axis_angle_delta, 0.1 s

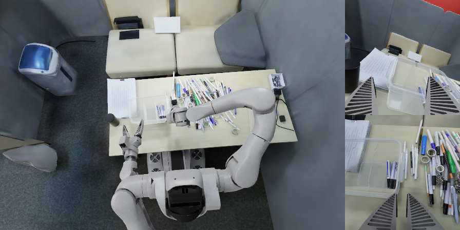R 393 23 188, 31 12 -94, 15 -99 -7, 23. L 354 272 207, 93 3 -37, 15 -94 31, 119. Camera 33 34 1272, 32 -1 -95, -6 -100 -1

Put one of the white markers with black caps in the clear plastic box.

right position: -0.2 -1.3 -0.4; rotation: 0.05 -1.00 -0.01 2.5; gripper: 2.3
left gripper: 11.9
